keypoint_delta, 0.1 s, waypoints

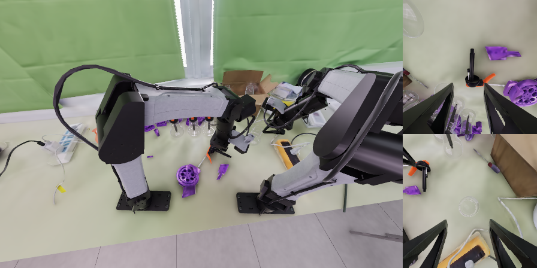R 280 407 355, -41 88 23, 52 2 85, 72. L 78 447 286, 6 99 10, -47 12 -87, 55. Camera 544, -2 79 61, 100 2 0

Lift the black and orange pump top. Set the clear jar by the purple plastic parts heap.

R498507501500501495505501503 L504507498511498521488503480
